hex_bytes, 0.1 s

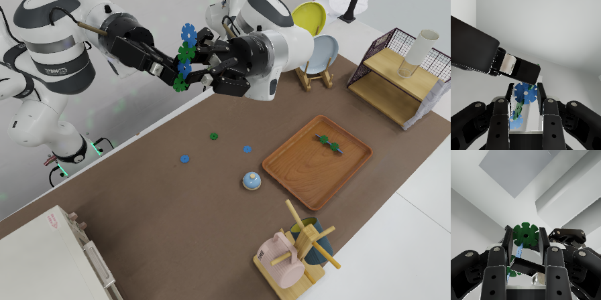R -78 323 350, 68 -5 -73, 54 70 46, 32. L -60 305 354, -68 -37 -64, 56 30 -77, 32. Camera 957, 0 83 55, 100 1 0

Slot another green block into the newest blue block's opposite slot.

80080080080080280EFEC7C67DB801800800800FF0
